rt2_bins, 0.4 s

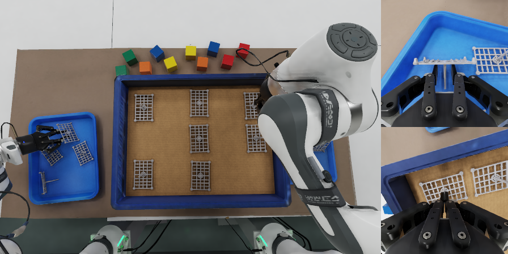R 589 -218 280, 0 0 -100, -97 25 0, 4. L 516 573 25, 34 -66 -67, -89 -45 -1, 30. Camera 442 4 868, 12 0 -99, -1 -100 0

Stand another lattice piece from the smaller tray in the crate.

0 127 125 149 128 128 126 167 127 128 130 126 128 128 255
